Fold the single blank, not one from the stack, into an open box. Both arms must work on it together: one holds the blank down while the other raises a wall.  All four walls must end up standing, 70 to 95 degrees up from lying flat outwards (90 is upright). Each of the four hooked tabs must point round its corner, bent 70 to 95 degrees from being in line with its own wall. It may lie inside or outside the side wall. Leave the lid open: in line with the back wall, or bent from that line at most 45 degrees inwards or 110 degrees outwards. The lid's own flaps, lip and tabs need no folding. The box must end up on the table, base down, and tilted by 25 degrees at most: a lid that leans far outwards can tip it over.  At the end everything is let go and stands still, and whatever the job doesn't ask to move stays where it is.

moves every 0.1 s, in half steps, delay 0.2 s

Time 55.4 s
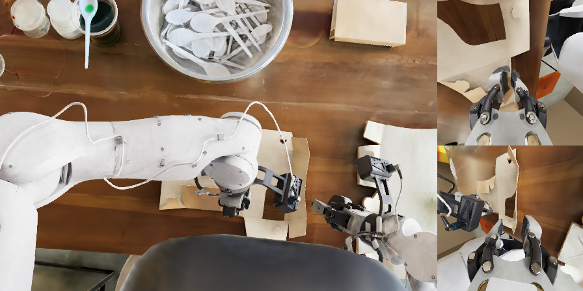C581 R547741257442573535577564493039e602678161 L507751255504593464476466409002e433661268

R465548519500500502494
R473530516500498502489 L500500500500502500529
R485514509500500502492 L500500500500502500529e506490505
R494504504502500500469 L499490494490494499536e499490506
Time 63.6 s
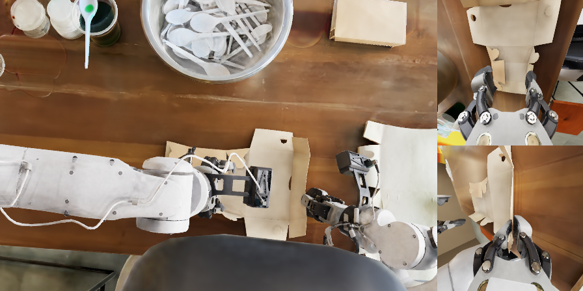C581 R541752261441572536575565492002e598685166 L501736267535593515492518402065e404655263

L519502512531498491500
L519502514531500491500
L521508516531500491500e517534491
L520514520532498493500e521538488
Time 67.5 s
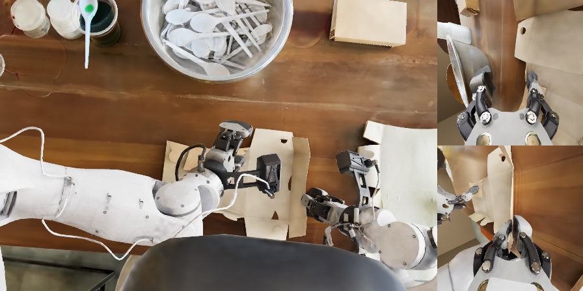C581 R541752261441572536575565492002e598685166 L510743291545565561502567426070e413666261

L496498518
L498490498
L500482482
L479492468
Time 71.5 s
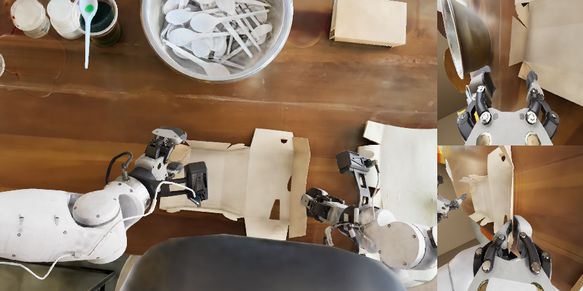C581 R541752261441572536575565492002e598685166 L478742286545565561503568426070e385656246

L487502493
L487502493e491502485
L487502493e491502485
L490502495
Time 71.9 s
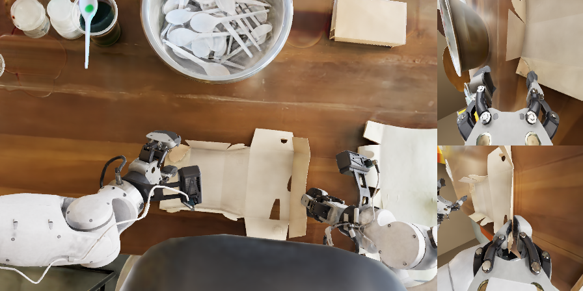C581 R541752261441572536575565492002e598685166 L475743285545565561503568426070e384655245

L494500499
hold
hold
hold
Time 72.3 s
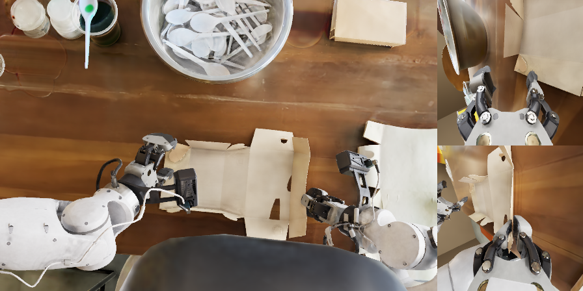C581 R541752261441572536575565492002e598685166 L474743284545565561503568426070e382655243

L501516510
L504536518
L502530518
L501514514
L505504516
L505502518
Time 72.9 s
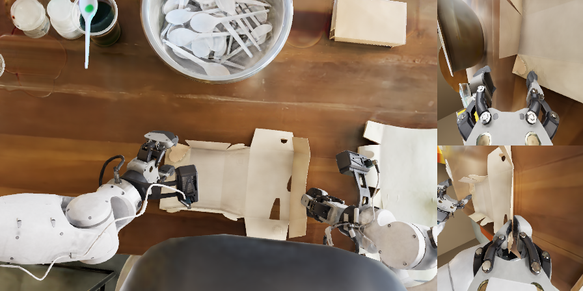C581 R541752261441572536575565492002e598685166 L474748286545565561503568426070e385657244

L505490516
L505478516
L508470521
L510468527
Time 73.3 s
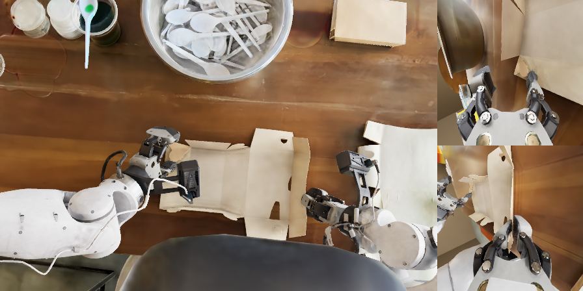C581 R541752261441572536575565492002e598685166 L475748288545565561503567426070e385658245

L511470531
L511474533
L509484533
L509488533
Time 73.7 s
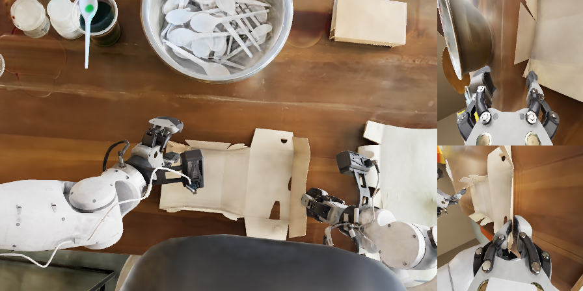C581 R541752261441572536575565492002e598685166 L477743293545565561503567426070e385656246

L506494526e504506500
L506496520e504508498
L500492496
L494484478
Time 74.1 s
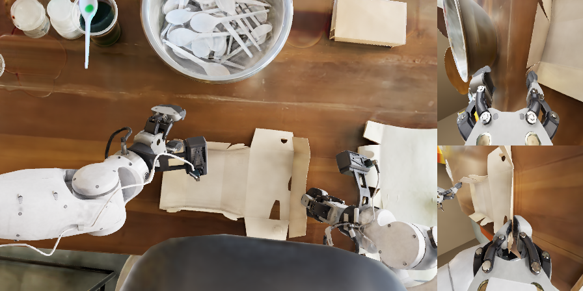C581 R541752261441572536575565492002e598685166 L478741298545565561503568426070e386655247

L511478459492496503500
L528476447482492504500
L542470452484494501500
L542478454482492502500
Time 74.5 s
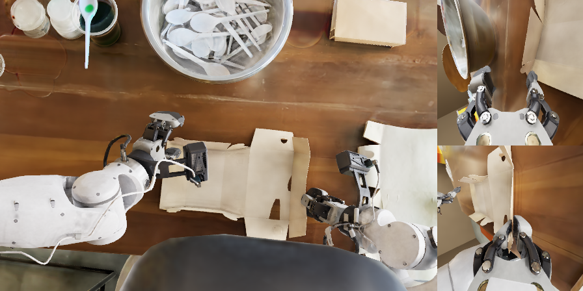C581 R541752261441572536575565492002e598685166 L478739292542568559504564423070e385655246

L543490444478490502500
L538494453482494502500
L536500451480492502500
L538504447478490504500e539540509
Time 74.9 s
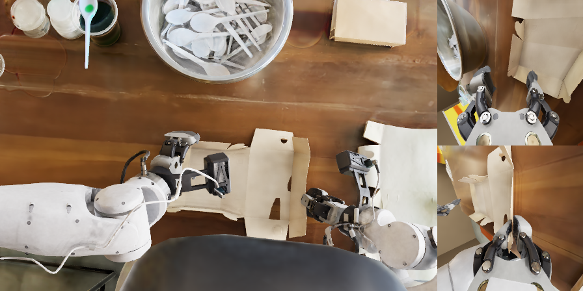C581 R541752261441572536575565492002e598685166 L486736282537577552508553415070e390658250

L536500455482494502500e535536505
L536504451480492502500
L534506449480490504500
L536504453482492504500
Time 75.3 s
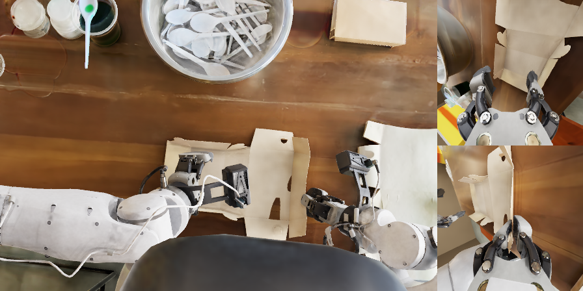C581 R541752261441572536575565492002e598685166 L491737273532584543511542410070e396664251

L527506464486494503500
L522506472492496501500
L516506477494496501500
L514504481494498501500
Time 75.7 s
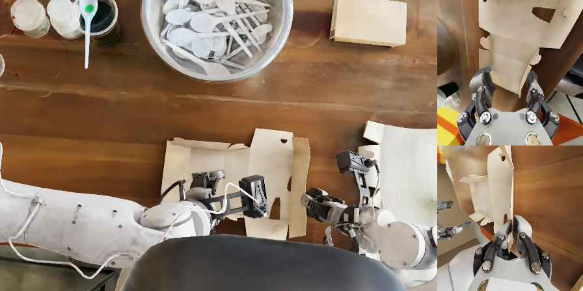C581 R541752261441572536575565492002e598685166 L498738263527590533516530406070e404669253

L511504485e519498512
L509502489496498500500e517492517
L507502491
L507502491498498502500
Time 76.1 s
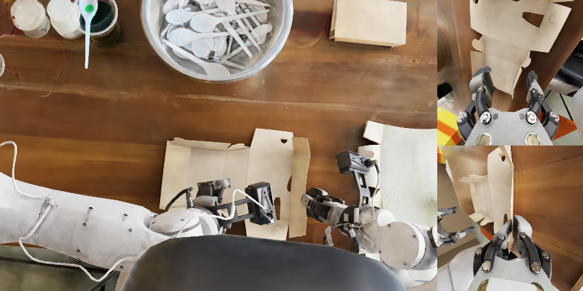C581 R541752261441572536575565492002e598685166 L500739259527591531518526405070e407671254

L507504489
L507502489496500500500
L504502496e507490511
Le507488513
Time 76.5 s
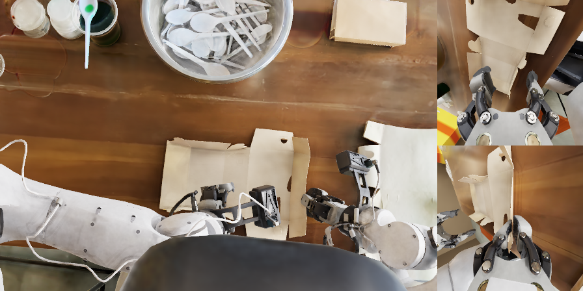C581 R541752261441572536575565492002e598685166 L502740257525592529519525405070e410671256

L500498504
hold
hold
hold
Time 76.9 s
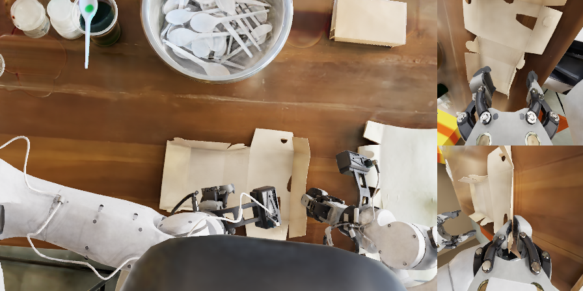C581 R541752261441572536575565492002e598685166 L502740256525593528519524405070e411670257

L504528504
L507556507
L498548502
L498522504
L503510510
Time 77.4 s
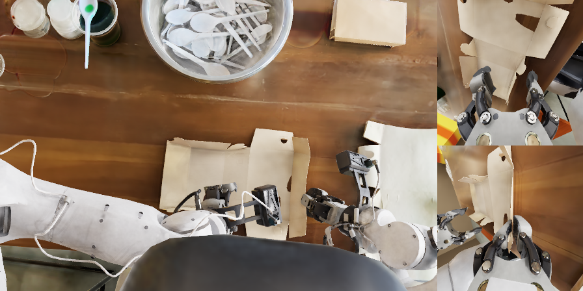C581 R541752261441572536575565492002e598685166 L503746257526592528519524405070e412671256

L503504516
L504500518
L505498514
L503498508e507490511
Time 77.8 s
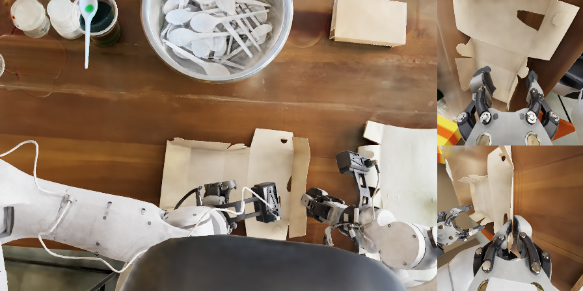C581 R541752261441572536575565492002e598685166 L503748259525593528518523405070e413672256

L500496496e505490512
L495494488
L495468484
L495444488
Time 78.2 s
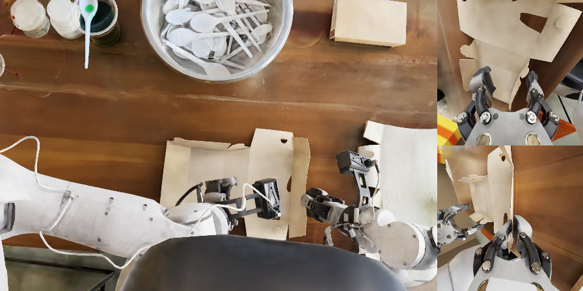C581 R541752261441572536575565492002e598685166 L504747260525593528519524405070e413670257

L502460498
L502486502
hold
hold
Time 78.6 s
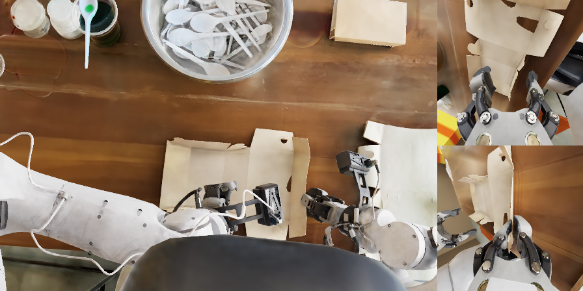C581 R541752261441572536575565492002e598685166 L503740257526593528518524405070e412668259

L483492515508512497500
L468486531515524493500
L460488531517528493500
L464490525517530493500
L470494521517530493500
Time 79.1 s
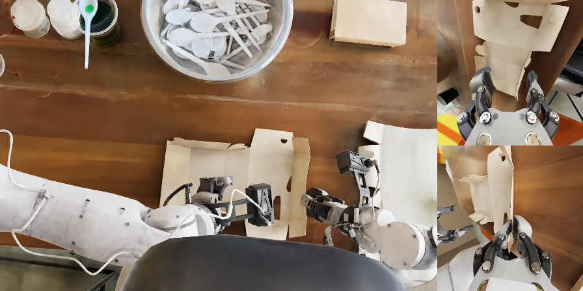C581 R541752261441572536575565492002e598685166 L500738261533589531508530405070e405664258

L469496519518528495500
L471498516516528495500
L475498516515528493500
R500500500500500500528 L475498516517528493500
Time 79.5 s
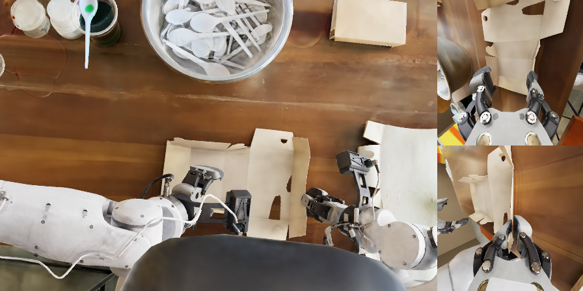C581 R541752261441572536575565492002e598685166 L495737265545583533489542410070e394656255

R500500500500500500528 L475500516518528495500
R502496498500500500526 L475502514518528495500
R504494498500500500511 L475502516517528493500e468480473
R515480491500500500505 L475502514515528493500e470482472
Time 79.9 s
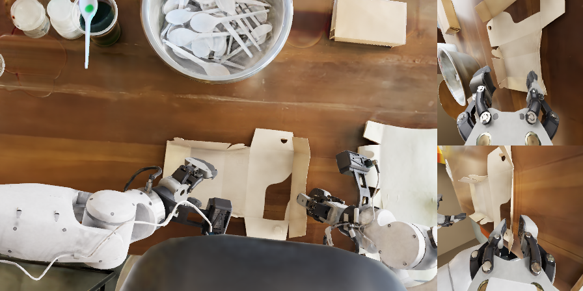C581 R541752261441572536575565492028e598684165 L491735268558575532473555421070e386650251

R523468486 L475504514516526495500
R495458492496498496481 L477504512516524495500
R462454501492496495481 L479502512514522495500
R453452510496494496489 L481502510510518497500
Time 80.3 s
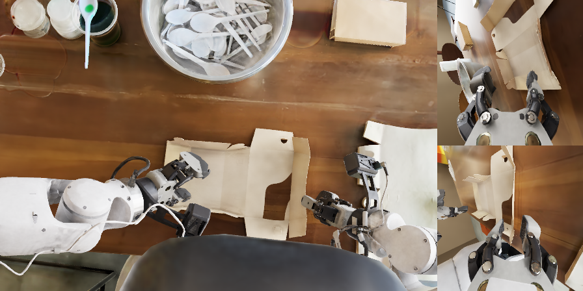C581 R543749260441572536575566492035e599682163 L488735270568568528462565434070e381646247

R445474515496496496492 L481502510510518497500
R435494519496496496493 L481502510512518495500
R429498520498496498500 L481504510512518495500
R432502522496496498500 L481504508512518495500
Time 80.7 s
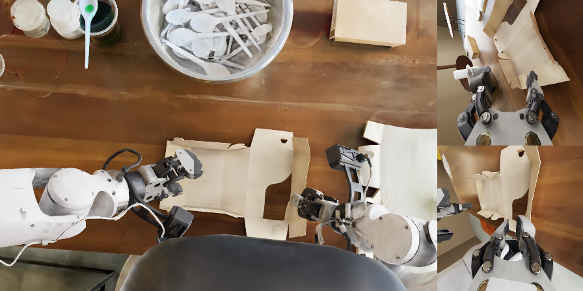C581 R536742260444577530578561489014e600684168 L485735271575563522455572446070e379643245

R427504520496496498500 L477502510512518495500
R432504522498498498500 L477502508512518497500
R429506520496496498494 L473506510512518497500
R429510520496496498494 L467508511512520495500
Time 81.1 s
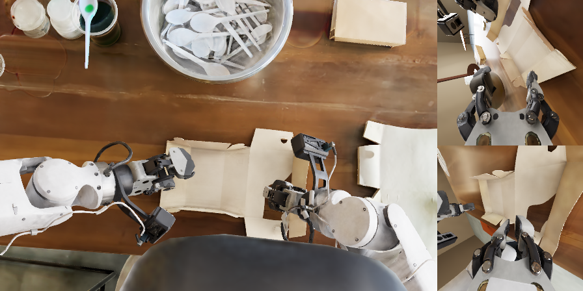C581 R520743264445579526580559489010e593693179 L481735273581557516452579461070e378642244

R432508522496498498500e447530543 L465512513512518497500
R435520515496498498496e444526529 L465516513512518497500
R433528514 L467518511512520495500
R441530509 L469520509510520495500e504516502
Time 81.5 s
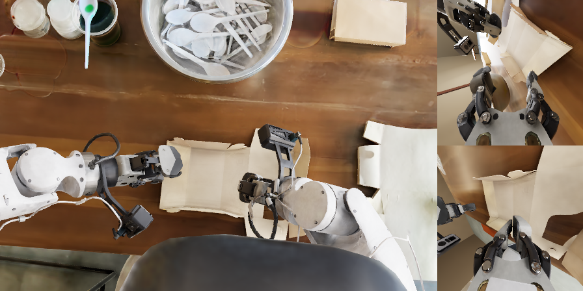C581 R508746267446581522581557488000e585698187 L476736274584553509450583474070e378642244

R450530506 L478524502510520497500e508520505
R462532505 L488524503510516497500
R470528501 L496520500508514497500
R476522502 L496518500508512497500
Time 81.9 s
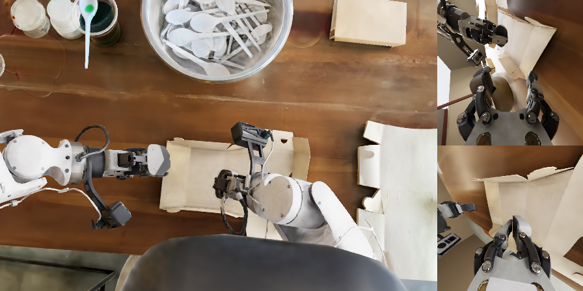C581 R495752269446581521581557488000e575702191 L470739276587549500451587490070e380644245

R486510501 L498510498504508498500
R494506502 L502514496502506498500
R496506504e487502493 L506516496504506498500
R498506502e487502493 L505516494504508500500
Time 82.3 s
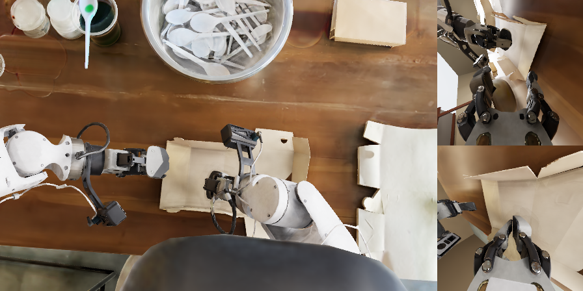C581 R492756269446581521581557488000e571703192 L470742276588547496453588498070e382647247

R498504498 L506514496502506500500
R498506498 L506514496502506498500
R498506500 L505514494504506498500
R498506500 L506514496504506500500
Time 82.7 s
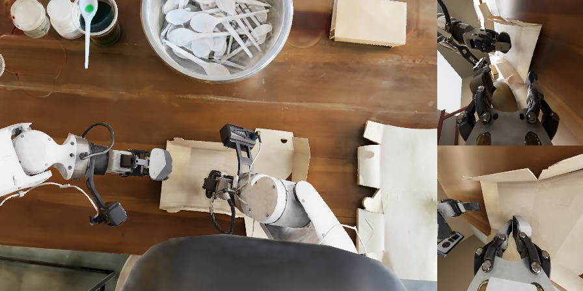C581 R491757269446581521581557489000e570703191 L471745275588546493454589502070e385649249

R498504500 L504510498
L500504498
hold
hold
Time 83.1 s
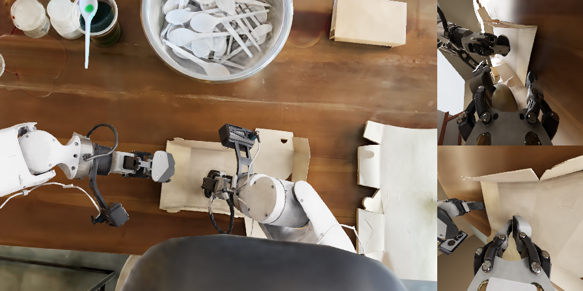C581 R491758270446581521581557489000e569703191 L472747275588546491454589505070e386651250

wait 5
R502504500 L504506500
R502506500 L508510499
R502506500 L510508499
R502504500 L510504499
R502504498 L514502501
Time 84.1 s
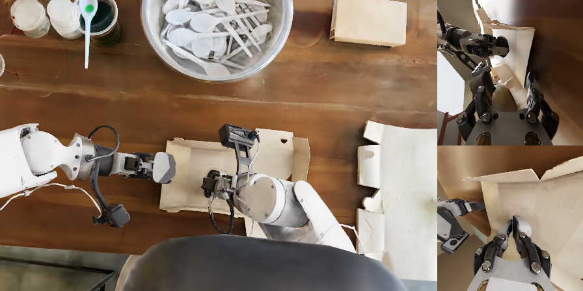C581 R491758270445581521581558489000e569703191 L473748274588546491454589505070e387652250

R502504498 L518502500
R502504500 L516488499
R502504500 L514474499
R502504498 L518462502
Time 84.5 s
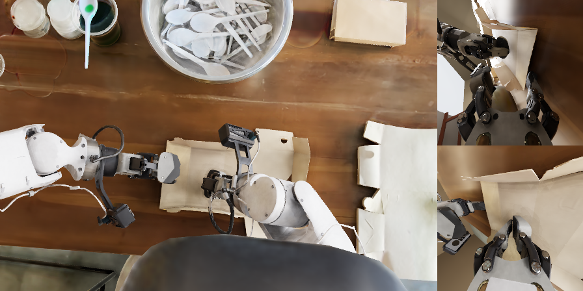C581 R490758270445581521581558489000e569703191 L475748274588546491454589505070e388652251

R502506498 L526456502
R502504500 L530460501
R502504500 L532468501
R502504498 L524480502
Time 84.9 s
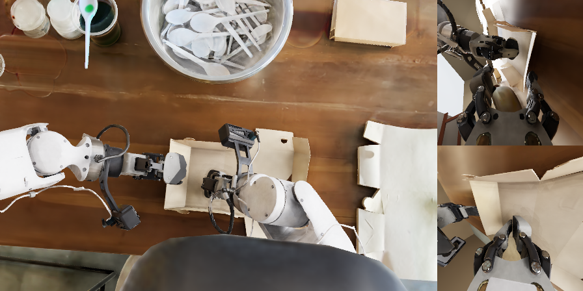C581 R490758270445581521581558489000e569703191 L479742273588546491454589505070e386649251

R502504498 L518486500
R502504498 L516490501
R502504498 L518490500
R506488498 L502486504
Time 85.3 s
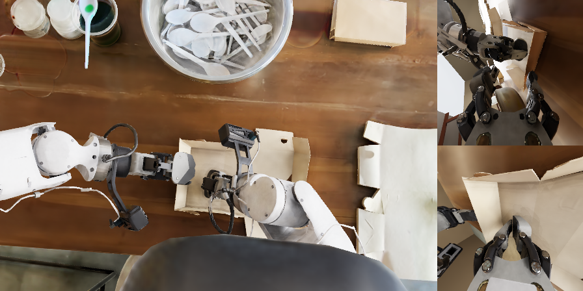C581 R490758270445581521581558489000e569703191 L483739273588546491454589505070e386648251

R512470497 L486482505
R530456497 L486478505507508507492
R548452500 L496476502513516515492
R542464500 L504476504513514511495e492482499
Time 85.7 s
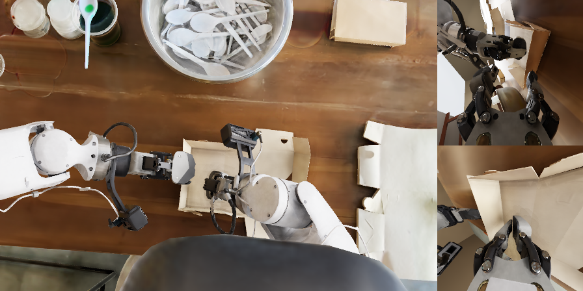C581 R492755269446581521581557488000e571703191 L483737273588546491454589505070e385647251

R546472498 L502482504513514511489e494486499
R560474493e528490474 L502486502515516515490
R552480496e520492474 L504486504513514513494
R552484496504502502514 L504492504513514513490
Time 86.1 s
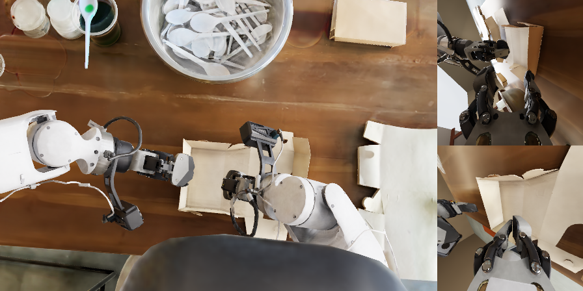C581 R500747268446581521581557489000e578701190 L482734273582556486446583518059e383643251

R564482493506502503508 L504500502515518515491
R558488493 L506498499511516511495
R556490493504504502500 L508498499511514513491
R564486493504502504505 L508502497515518517491
